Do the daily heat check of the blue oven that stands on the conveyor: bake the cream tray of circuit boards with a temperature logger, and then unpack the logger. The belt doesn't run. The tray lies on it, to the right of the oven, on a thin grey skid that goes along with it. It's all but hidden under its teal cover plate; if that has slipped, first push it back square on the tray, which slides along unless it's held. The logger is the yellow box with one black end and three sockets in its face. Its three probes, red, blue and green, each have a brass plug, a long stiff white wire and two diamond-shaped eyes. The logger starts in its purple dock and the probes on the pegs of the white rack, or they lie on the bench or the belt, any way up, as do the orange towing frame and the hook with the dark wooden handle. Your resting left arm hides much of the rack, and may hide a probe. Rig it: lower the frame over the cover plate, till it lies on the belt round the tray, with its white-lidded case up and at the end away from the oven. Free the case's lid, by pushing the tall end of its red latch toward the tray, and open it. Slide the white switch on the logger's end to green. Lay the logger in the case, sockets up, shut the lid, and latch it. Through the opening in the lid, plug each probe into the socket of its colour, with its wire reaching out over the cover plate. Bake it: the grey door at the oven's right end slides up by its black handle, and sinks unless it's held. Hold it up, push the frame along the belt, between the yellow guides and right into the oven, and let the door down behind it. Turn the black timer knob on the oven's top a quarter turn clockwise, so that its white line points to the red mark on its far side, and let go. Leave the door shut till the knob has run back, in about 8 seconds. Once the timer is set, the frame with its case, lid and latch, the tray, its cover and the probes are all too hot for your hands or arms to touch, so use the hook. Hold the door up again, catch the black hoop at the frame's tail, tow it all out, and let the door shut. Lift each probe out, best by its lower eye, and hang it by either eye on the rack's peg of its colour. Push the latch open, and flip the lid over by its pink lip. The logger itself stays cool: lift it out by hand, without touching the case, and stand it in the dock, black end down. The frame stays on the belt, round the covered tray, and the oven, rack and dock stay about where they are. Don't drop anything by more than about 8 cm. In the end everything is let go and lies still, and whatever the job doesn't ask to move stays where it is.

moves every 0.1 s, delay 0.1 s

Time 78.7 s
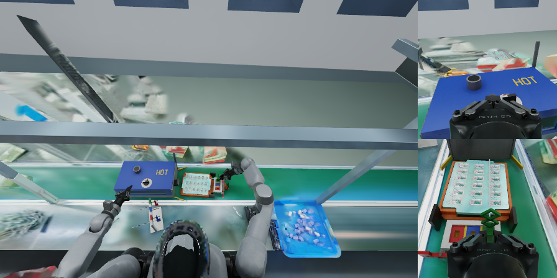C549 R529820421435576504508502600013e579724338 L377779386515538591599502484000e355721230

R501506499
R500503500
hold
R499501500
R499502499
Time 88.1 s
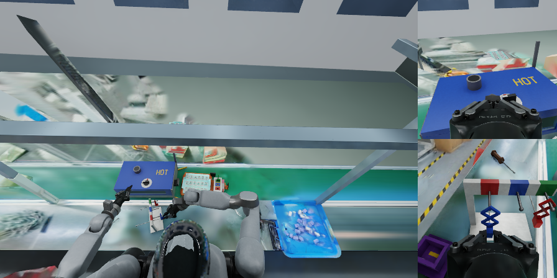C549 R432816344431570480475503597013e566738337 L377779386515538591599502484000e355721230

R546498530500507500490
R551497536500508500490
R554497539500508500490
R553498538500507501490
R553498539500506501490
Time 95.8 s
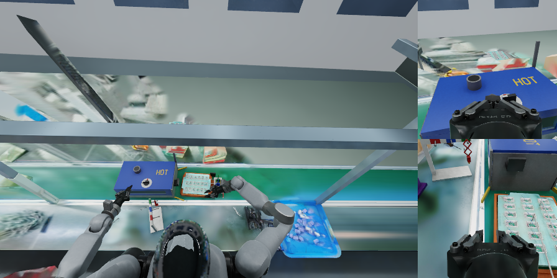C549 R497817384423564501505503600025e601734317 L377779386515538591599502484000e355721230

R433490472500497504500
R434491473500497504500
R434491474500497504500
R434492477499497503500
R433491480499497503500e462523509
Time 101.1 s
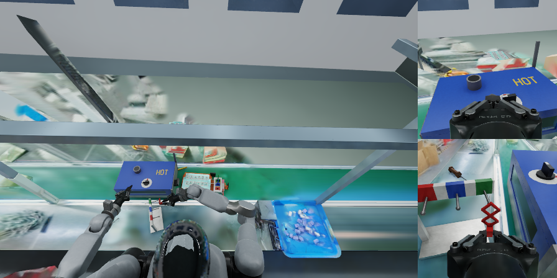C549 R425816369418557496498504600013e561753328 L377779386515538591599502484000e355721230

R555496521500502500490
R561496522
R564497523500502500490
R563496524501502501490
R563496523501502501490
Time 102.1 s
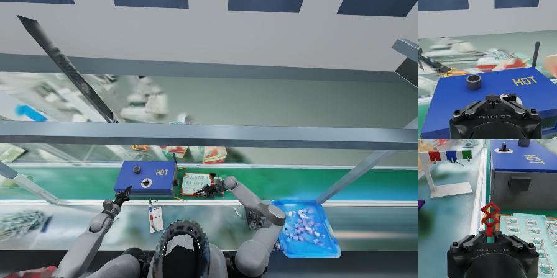C549 R490815387417556500503504600013e595742317 L377779386515538591599502484000e355721230

R566498526501503500490
R566498525
R564498525500503499490
R562498525500504499490e502498499
R551498521e499500501
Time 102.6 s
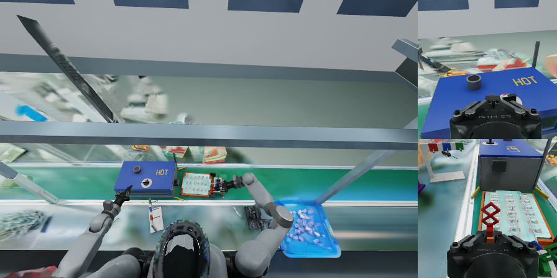C549 R520814396418557502505503600013e600738314 L377779386515538591599502484000e355721230

R541499518
R526500512
R518499512
R504503507500501501490
R494506506
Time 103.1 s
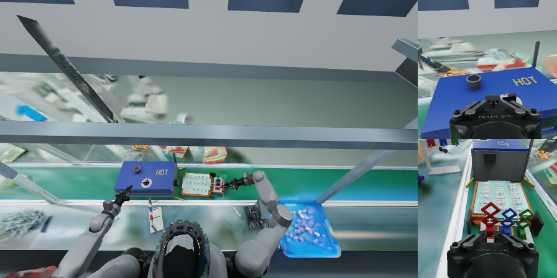C549 R536815401418557504507503600013e598737316 L377779386515538591599502484000e355721230

R486508503
R484509502
R487508500
R489505500e498498503
R492504500e500497502
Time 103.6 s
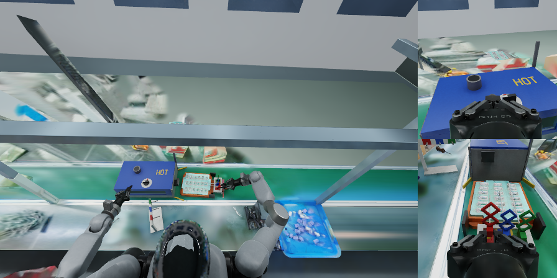C549 R530819402417556505508503600013e595739318 L377779386515538591599502484000e355721230

R492503500
R493500501
R496499501
R498499501
R498499501
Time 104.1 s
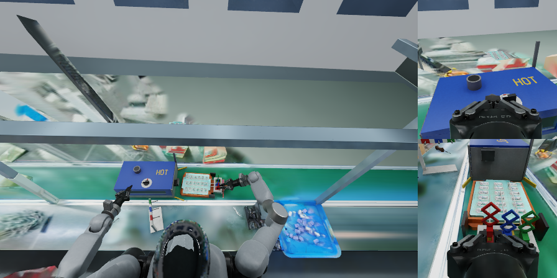C549 R528820402417556505508503600013e594739319 L377779386515538591599502484000e355721230

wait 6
R501502500500500499490
R501504500500499498490
R501504500
R501504500500499498490
R502503499
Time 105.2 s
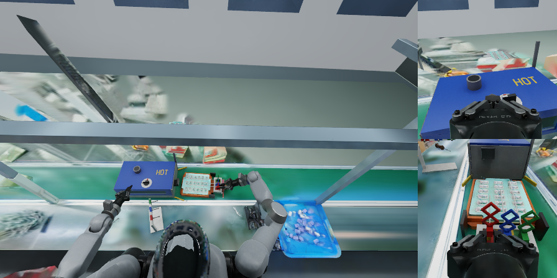C549 R528821403419558504507503600013e594739320 L377779386515538591599502484000e355721230

hold
R500501499
R500503499
R500504499
R500504499
R500506499
R500507499
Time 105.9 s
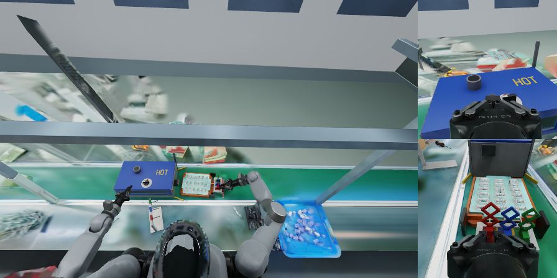C549 R528823403419559504507503600013e593739320 L377779386515538591599502484000e355721230

R500507498
R501507499
R500506499
R500504499
R500502499
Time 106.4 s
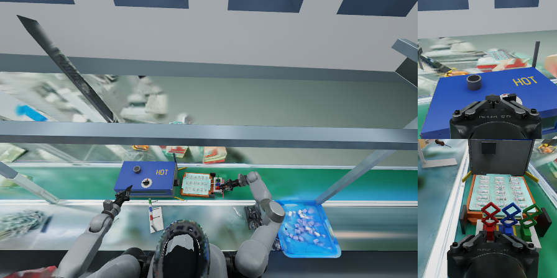C549 R528825403419559504507503600013e592740321 L377779386515538591599502484000e355721231

R500502499
R500502499
R500502499
R500502499
R500502499
R500502499
R500502499
R500502499
R500502499
R500502499
R501502499500500500514 L516497502494501500528
R501502499500500500513 L531495504487503501528
R512493499500500500511 L552488509485505502522
R523482500 L560489509484504502506
R535478504500506501500 L567495509486503502500e474461565
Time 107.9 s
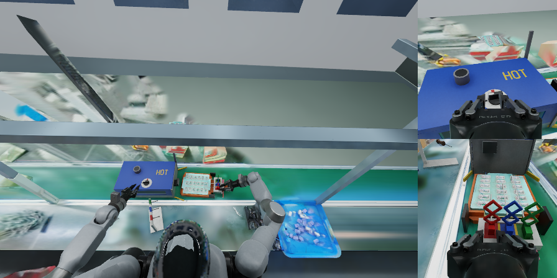C549 R531824402419559503506504600024e594740319 L390779387515556582598500482027e351715242

R537480508501512501500 L566502508489501502500e477444581
R537491506501520501500 L565512505492499502500
R534498503501525502500 L561517505495498503500
R527506493500523502500 L558524503498496502500
R521509490500521502500 L557527504501494502500
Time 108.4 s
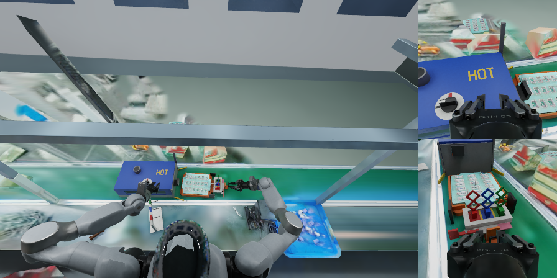C549 R551820405425557534543502590025e609736303 L424783392509567574599501487027e350690291

R512510489500517502500 L554531502503494501500e543507593
R508511487500514502500 L551529504505493500500e546529578
R504507491500509502500 L538527504505493499500
R502504492499505501500 L532521505506495499500
L517515504504495500500
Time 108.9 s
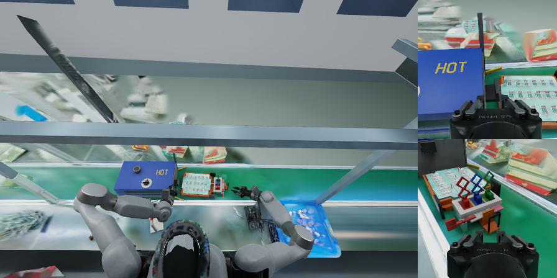C549 R556825401434555550562504578025e616735290 L447796393499560580600502500027e371693328

R500498499 L512510502502497500500e512521511
R500498501 L504503503e501514501
R500498501 L501502501
R500498501 L499499502
R500498501
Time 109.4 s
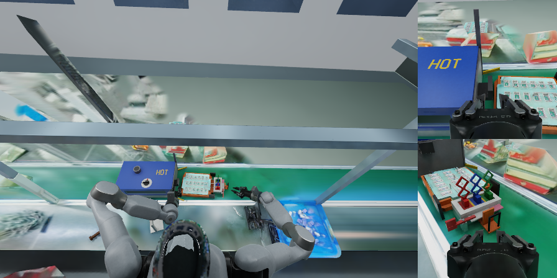C549 R556825401434555551563504578025e615735289 L450798394497558581600501502027e377699334

R500498501
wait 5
R494505504500500500491 L500505506
R488510508500500500491 L499509513
R484512511501500500493 L499512517
R486513511 L499512517e499514498
R489511509 L499512516e498515497
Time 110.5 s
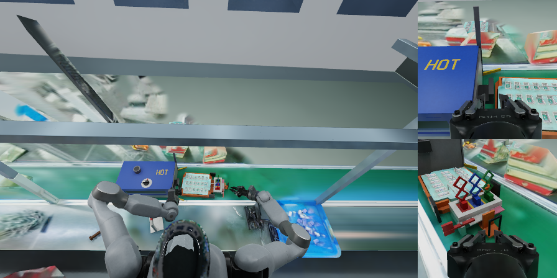C549 R551828404434555551563504578016e613738292 L450802399497558581600501502027e377701334

R492508507 L497511516
R497505504 L498508513
R499503502 L500506509
R501501501 L501504504
L501501501
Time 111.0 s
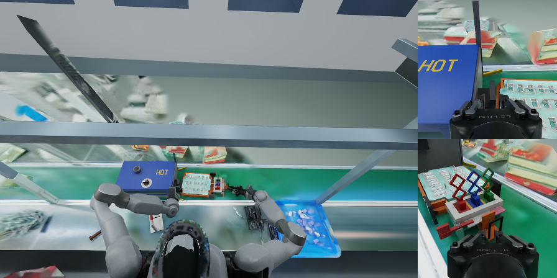C549 R548830407434555551563503578016e610741295 L449806405497558581600502503027e378705334

L502501499
L502500499
L502500499
L502500499
L502501499
L502501499
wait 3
R499500500500500500483 L501500500500501500472
R499500500500500500483 L501500500500501500472
R499500499499499500492 L499500500500500500483
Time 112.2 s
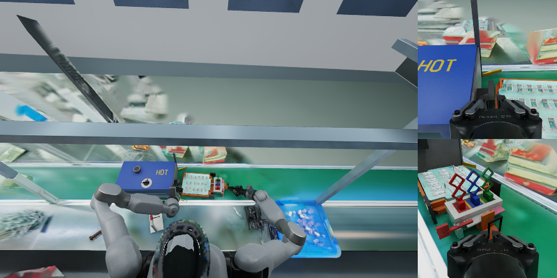C549 R549831407434555551563503578007e610741295 L450806405497558581600501502014e378705334

R500500500500500500495 L500500500500500500488
R500500500500500500495 L500500499500500500488
R500500500500500500495 L500500500500500500488
L500500500
L500499500
L500499500
L500500499
L500485499
L500471500
L501460499
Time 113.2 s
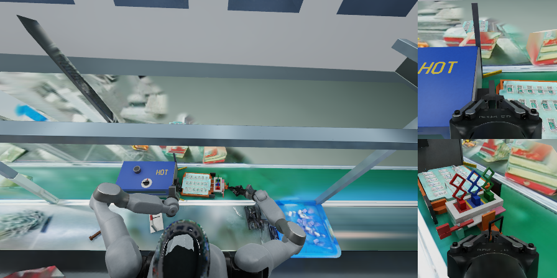C549 R549831407434555551563503578005e610741295 L449803405497559581600502502012e377703333

L501457499
L501456499e484488485
L501457499e484491484
L501461499
L501465499
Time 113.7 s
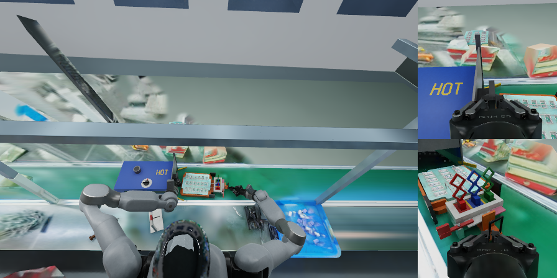C549 R549831407434555551563503578005e610741295 L449781405497559581600502502012e370695328

L501473499
L501479499
L501489499
L501495499
L501498499
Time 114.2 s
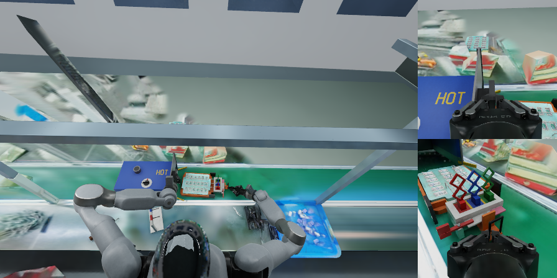C549 R549831407434555551563503578005e610740295 L449773405497559581600502502012e368691326

L501498499
L501498499
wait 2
R500496500
R500493500
R497492500
R494491502
R489491503
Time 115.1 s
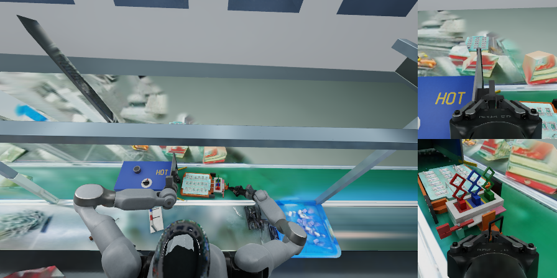C549 R548830406434556550563504578005e611740295 L449773405497558581600502502012e368691326

R485491503
R478491504
R471491504
R463491504501497502495
R459491505502497503495
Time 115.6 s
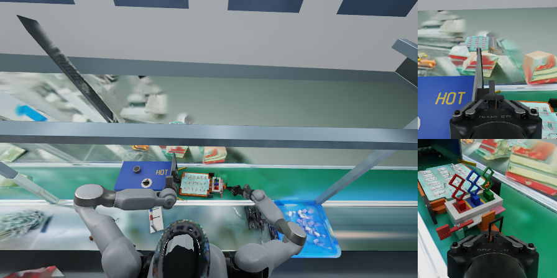C549 R544830407436558551564503577005e610740295 L449773405497558581600502502012e368691326

R458491505502497503495
R459491505501497502495
R459491505501497502495
R459491505502497502495e486512508
R459491504502497502495e485512508
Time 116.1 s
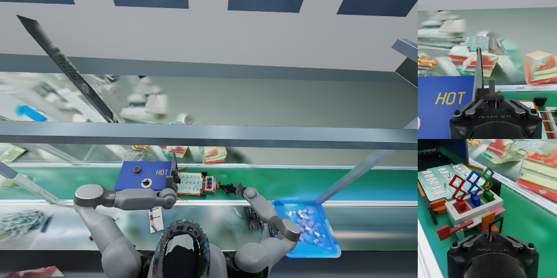C549 R528830410435558549561503579005e605744300 L449773405497558581600502502012e368691326

R459491504501497503495
R459491503501497503495
R460491504501497502495
R461491504501498502495
R460491503501498502495
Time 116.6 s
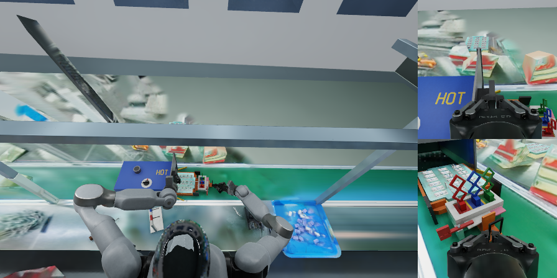C549 R515830412433557547560503580005e600748304 L449773405497558581600502502012e368691326

R459492502501498502495
R459491501502497503495
R459492499502497503495
R460492500501498502495
R461492500e482511505
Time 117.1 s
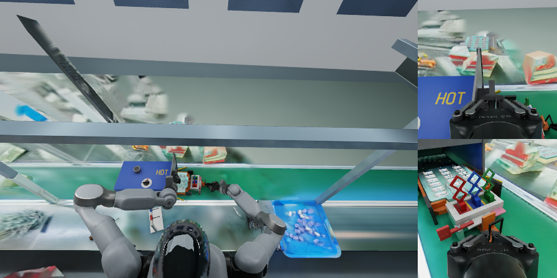C549 R499830414432557547559503581005e592752309 L449773405497558581600502502012e368691326

R460492499e481512504
R460492498501499503495
R460492497501498503495
R461492497
R461492498
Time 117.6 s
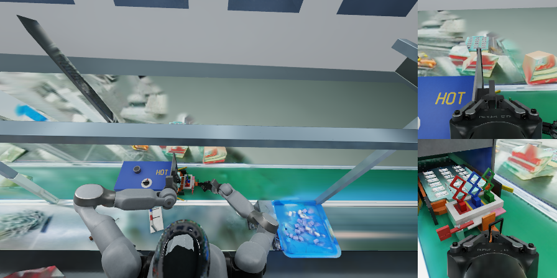C549 R485830414432557546558503581005e585756311 L449773405497558581600502502012e368691326

R461492498
R461493497
R461493496
R461493496
R462493496
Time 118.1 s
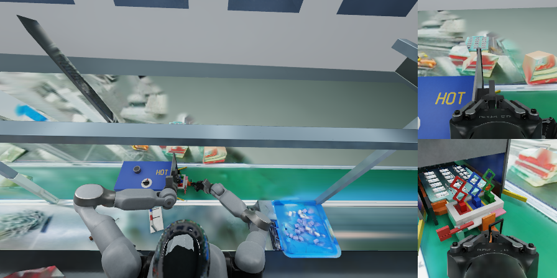C549 R471829414432557547558503581005e576759315 L449773405497558581600502502012e368691326

R462493496
R462493497
R461493496
R462494496
R462494496
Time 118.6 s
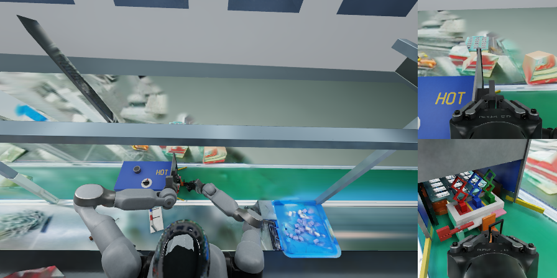C549 R456829414432556547558503581005e567761318 L449773405497558581600502502012e368691326

R462494496
R463494495
R474494496
R477494496
R478494498
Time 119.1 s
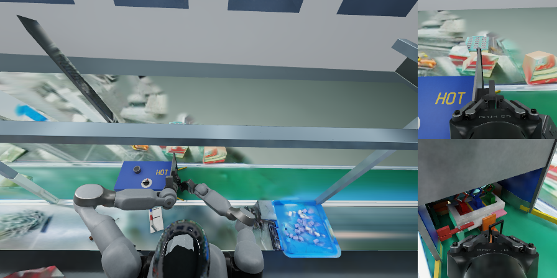C549 R443829413431556546558503582005e557762320 L449773405497558581600502502012e368691326

R479494497
R480494496
R482494497
R482494497
R484494497
